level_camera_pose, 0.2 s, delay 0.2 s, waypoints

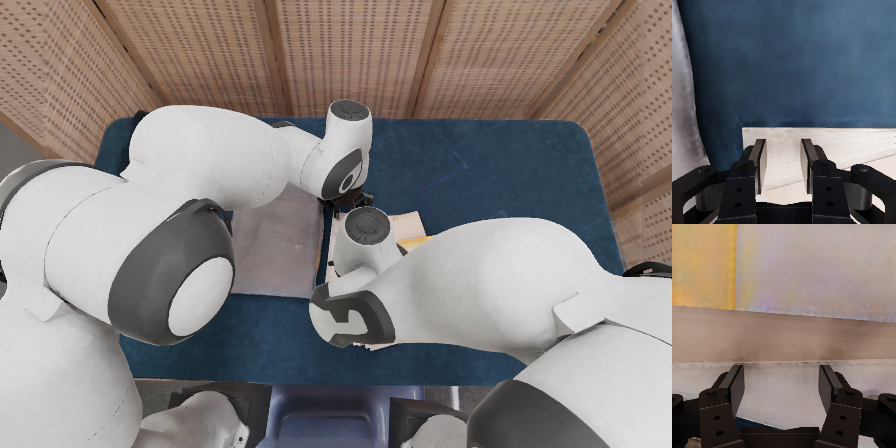R 20 833 179, -7 100 -4, 26 -2 -97, 52. L 15 834 348, -2 98 -19, 100 0 -8, 25. Camera 858, -1 93 36, 100 1 0
R505708295493600496526498403052 L504708337498598481600500492025

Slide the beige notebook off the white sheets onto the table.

R502709296493600498526499404051 L504711337498598480600500491025
